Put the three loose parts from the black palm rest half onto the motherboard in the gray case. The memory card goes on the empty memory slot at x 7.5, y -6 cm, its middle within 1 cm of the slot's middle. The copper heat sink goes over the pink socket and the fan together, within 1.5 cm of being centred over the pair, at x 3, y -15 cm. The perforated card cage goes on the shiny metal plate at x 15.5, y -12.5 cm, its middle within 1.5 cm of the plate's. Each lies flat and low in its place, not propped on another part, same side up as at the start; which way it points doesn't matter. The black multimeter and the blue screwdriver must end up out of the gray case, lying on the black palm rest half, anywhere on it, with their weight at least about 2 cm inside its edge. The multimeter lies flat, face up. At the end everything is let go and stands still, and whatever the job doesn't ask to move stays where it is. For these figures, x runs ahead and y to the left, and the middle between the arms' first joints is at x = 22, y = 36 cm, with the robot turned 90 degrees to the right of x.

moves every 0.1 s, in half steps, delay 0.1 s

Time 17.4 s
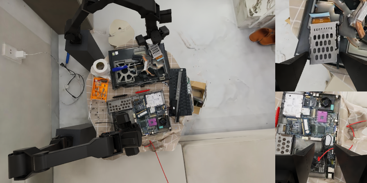C581 R495687223542590510525499403041 L525708351517591462407502464056

R455440390502526490500 L500500500500500500460
R453440392500526492500 L498500500500500500460
R453440392500528492500 L500500500500500500460
R461448408500524492500
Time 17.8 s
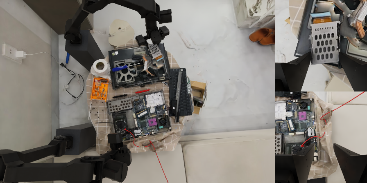C581 R486674201548588502506499400041 L525708351517591462407502464055

R469458426500518494500
R482474458500510496500
R492484478
R498496494
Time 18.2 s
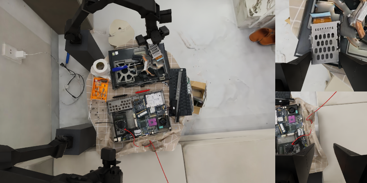C581 R482669190551586498497499400041 L525708351517591462407502464055

hold
hold
hold
hold
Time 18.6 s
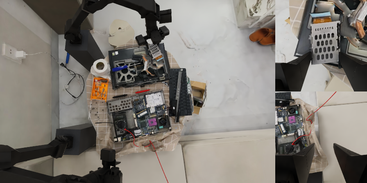C581 R482668190551586498497499400041 L525708350517591462407502464055

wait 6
L500494500
L500486498
L500468496
L498454492500498500490
L496462462500490500490
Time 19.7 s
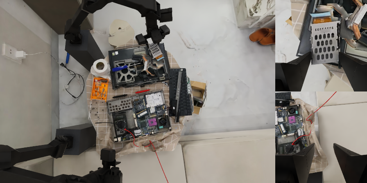C581 R482668190551586498497499400041 L525704350517591462407502464055

L493480434498482500490
L489496394496476502490
L489500374496470500490
L485502360496468500490
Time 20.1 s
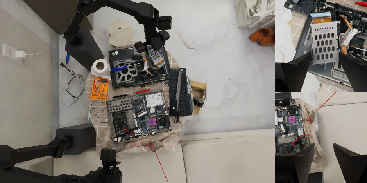C581 R482668190551586498497499400041 L523700331523591464414502450055

L487502360496468500490
L487500360496466500490
L487502360496466500490
L489502360496466500490
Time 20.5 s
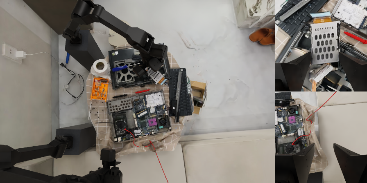C581 R482668190551586498497499400041 L520701302531590470428502431055

L489502358496468500490
L491502378498470500490
L493504400498476502490
L496504440498486500490
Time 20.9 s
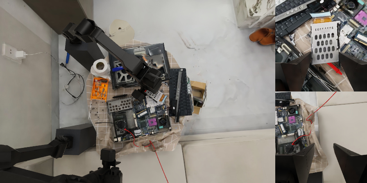C581 R482668190551586498497499400041 L518702277536590476442501418055

L500504472500492500490
L502502492
hold
hold
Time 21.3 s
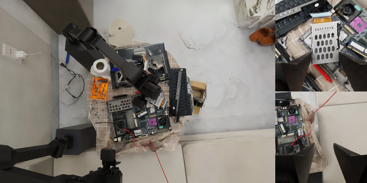C581 R482668190551586498497499400041 L518702273537590477445501417055

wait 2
L500510502
L500520504500498500490
L500524504
L500524502
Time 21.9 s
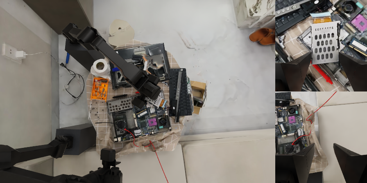C581 R482668190551586498497499400041 L518706274537590477445501416055

L502518502
L500514502
L500506500500500500525
L500502500500500500525
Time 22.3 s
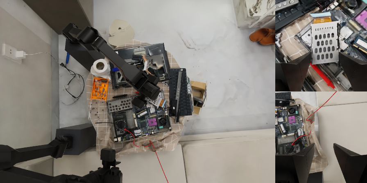C581 R482668190551586498497499400041 L518708274537590477445501416055

L500500500500500500523
hold
hold
hold
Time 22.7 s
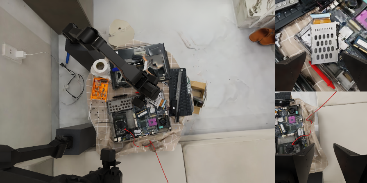C581 R482668190551586498497499400041 L518708274537590477445501416079

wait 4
L498492500
L496484500
L494468510500498498500
L488454516
L478466544496492494500
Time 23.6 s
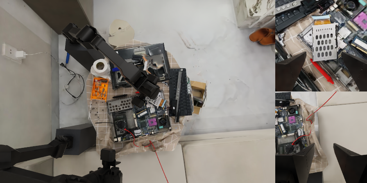C581 R482668190551586498497499400041 L517703276538590478446502416079

L471482570494488490500
L459494602492480484469
L451494622490476480469
L445494632490476478482
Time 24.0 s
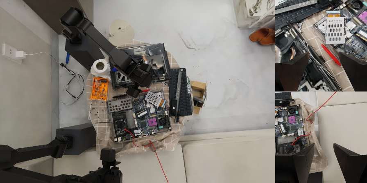C581 R482668190551586498497499400041 L509700294549584478457502410044

L445494634490476476500
L445492632492476476500
L447492632492474476500
L455490614494478478500
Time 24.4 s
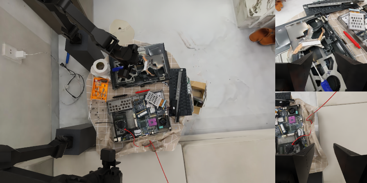C581 R482668190551586498497499400041 L498697320566573483473502404047

L461494598496482482500
L474496560500490490500
L488496530500494494500
L496500508
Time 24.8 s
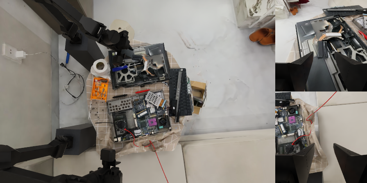C581 R482668190551586498497499400041 L493696334573567488482502402047

hold
hold
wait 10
L506512498500500498509
L512524496498500496509
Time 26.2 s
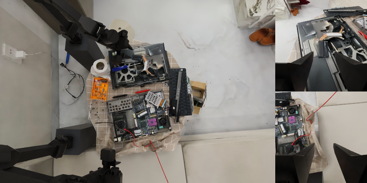C581 R482668190551586498497499400041 L493697334574566488482502402050

L518536496498498494505
L520540496
L518534496
L514526496
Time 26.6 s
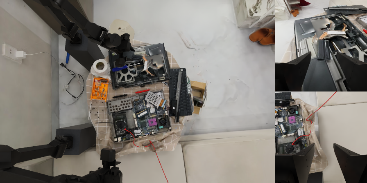C581 R482668190551586498497499400041 L496704333576564488483502401056

L508516500
L504510498
L504504500500500500460
L502502500500500500460
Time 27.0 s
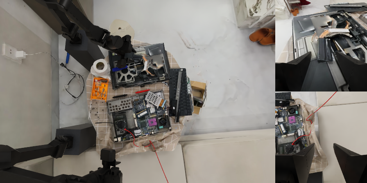C581 R482668190551586498497499400041 L497707333576564489484502401049

L502498500500500498460
L500500500500500500472
L500498498500500500472
L500498498500500500472
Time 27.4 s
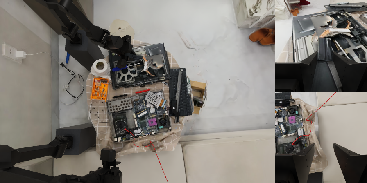C581 R482668190551586498497499400041 L498707333576564489483502401029

L500498500
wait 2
L502492500
L500486500
L504466494
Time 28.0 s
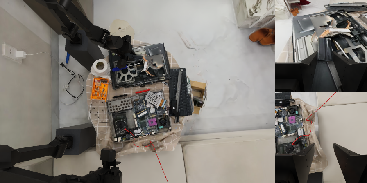C581 R482668190551586498497499400041 L497706333576564489483502401029

L502454492
L512464464500504500490
L519480438500506498490
L531492404498508498490
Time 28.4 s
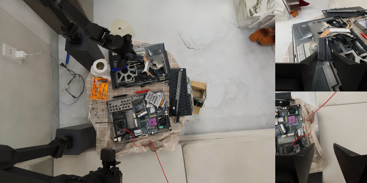C581 R482668190551586498497499400041 L500700326576564487481503402029

L537498382498508500490
L541498368498510500490
L543498366498510498490
L543498368498510498490
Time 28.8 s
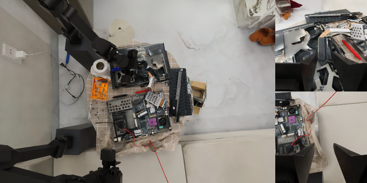C581 R482668190551586498497499400041 L507700301575564482474502403029

L541500366500510500490
L541498366498508500490
L543498366498508500490
L543498366498510500490
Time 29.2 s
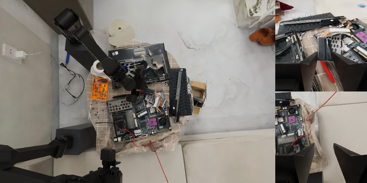C581 R482668190551586498497499400041 L516701274573564476468502405029

L541498368500510500490
L535498386500508500490
L529500404500508500490
L520502442
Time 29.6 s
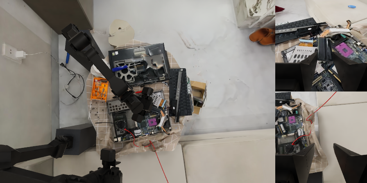C581 R482668190551586498497499400041 L523703251571564472462502407029

L510498470
L504498490
hold
hold
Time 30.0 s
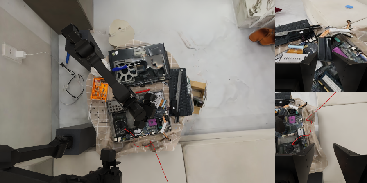C581 R482668190551586498497499400041 L524703248571564472461502408029

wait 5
L500508500
L498516500
L498524500
L496526500
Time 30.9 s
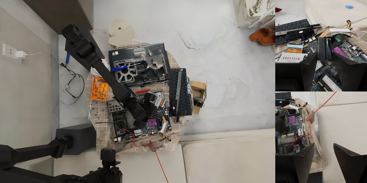C581 R482668190551586498497499400041 L524705248571564472462502408029

L500518500
L500516500
L500508500500500500520
L500504502500498500520
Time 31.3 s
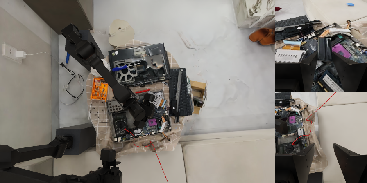C581 R482668190551586498497499400041 L524708248571564472462502408029

L498504500500500500519
hold
hold
hold
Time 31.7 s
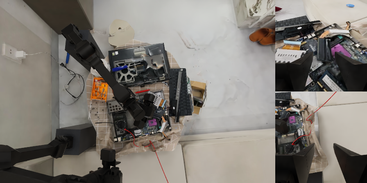C581 R482668190551586498497499400041 L524708248572564472462501407048

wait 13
L498492502
L494488500
L486472504502502502500
L476458508
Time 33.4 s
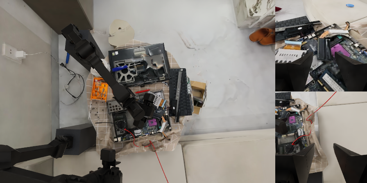C581 R482668190551586498497499400041 L523706248571564472462502408048

L454460500504518506500
L440472490506534510500
L408482475514560516538
L386488465518578518538
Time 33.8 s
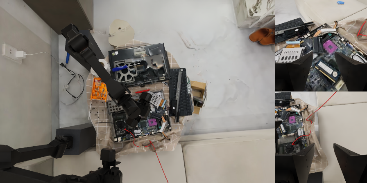C581 R482668190551586498497499400041 L511699247559570461443502418061

L372490461524588518525
L368490461528590516500
L388492467526576510500
L404496473522564506500
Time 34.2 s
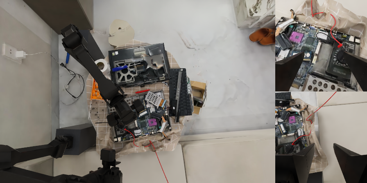C581 R482668190551586498497499400041 L486696239521583449406503466086

L444500482512538502500
L472502492506520500500
L494498498502506500500
hold
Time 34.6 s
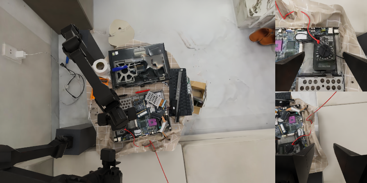C581 R482668190551586498497499400041 L478696237510587451401502483086

hold
hold
hold
L500514494
L500530490498500500500
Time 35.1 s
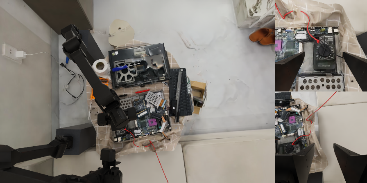C581 R482668190551586498497499400041 L478696237510587451401503484086

L500544488
L500552486
L500542488
L502534492
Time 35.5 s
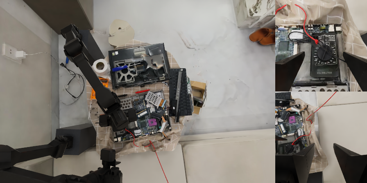C581 R482668190551586498497499400041 L478705234510586450401502484086

L502520494
L502514496
L502508500500500502460
L498504500500500502460
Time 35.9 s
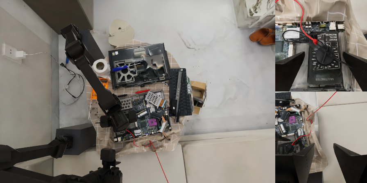C581 R482668190551586498497499400041 L478709233510586450401502484072

L500500500500500500460
L498500500500500500460
L500498500500500500460
L500502502500500500460
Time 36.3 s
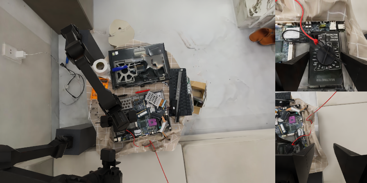C581 R482668190551586498497499400041 L478709233510586450401502484065

hold
hold
hold
hold
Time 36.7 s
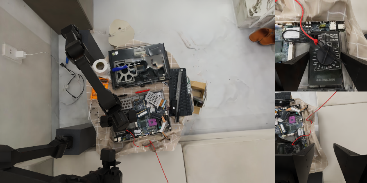C581 R482668190551586498497499400041 L478709233510586450401502484065

hold
L500492498
L500484500
L502466504
L502448506
L516454530500496500490
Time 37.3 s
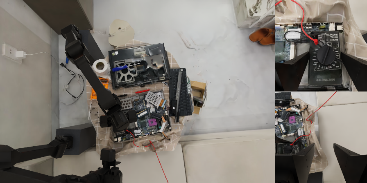C581 R482668190551586498497499400041 L478704234509586451401501484065

L530468554500492500490
L551488590500488500490
L565496613500484498490
L569496625500484498490
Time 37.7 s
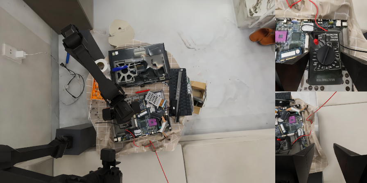C581 R482668190551586498497499400041 L487699250513586451403501476065

L569496627500484500490
L567496625500484500490
L569496625500484500490
L571498629500482500490
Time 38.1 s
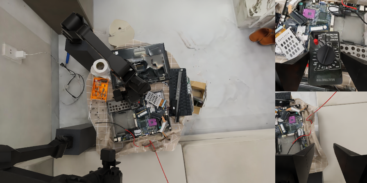C581 R482668190551586498497499400041 L500698275518586453406501465065

L571494627500482498490
L567496627500484498490
L567496625500484500490
L567496623500484500490
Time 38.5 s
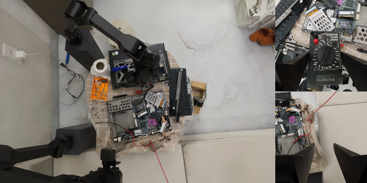C581 R482668190551586498497499400041 L512697297524586455410501455065

L569494625502484498490
L559504610502486500490
L549506594500488500490
L528506556500494500490
